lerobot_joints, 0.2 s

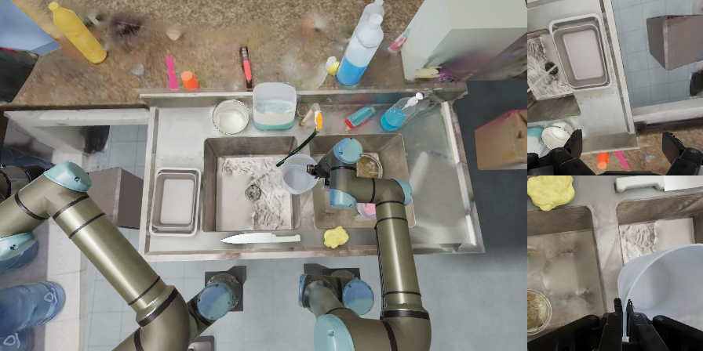R joints 83 -96 113 -107 -84 3, 443 -139 509, 1 11 -99, 15 98 11, 5. L joints 128 -88 70 -86 -108 48, 399 625 778, 35 -11 -93, 21 98 -4, 87. Camera 188 77 1575, 24 -1 -97, -2 -100 0
{"right_j1.pos": 83.3, "right_j2.pos": -96.4, "right_j3.pos": 113.2, "right_j4.pos": -107.2, "right_j5.pos": -84.3, "right_j6.pos": 3.1, "right_grip.pos": 6, "left_j1.pos": 127.8, "left_j2.pos": -87.7, "left_j3.pos": 70.2, "left_j4.pos": -85.6, "left_j5.pos": -108.3, "left_j6.pos": 48.3, "left_grip.pos": 100}

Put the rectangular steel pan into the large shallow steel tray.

{"right_j1.pos": 93.4, "right_j2.pos": -95.0, "right_j3.pos": 110.4, "right_j4.pos": -106.7, "right_j5.pos": -84.4, "right_j6.pos": 11.6, "right_grip.pos": 0, "left_j1.pos": 130.6, "left_j2.pos": -87.4, "left_j3.pos": 63.1, "left_j4.pos": -83.6, "left_j5.pos": -107.4, "left_j6.pos": 41.5, "left_grip.pos": 100}
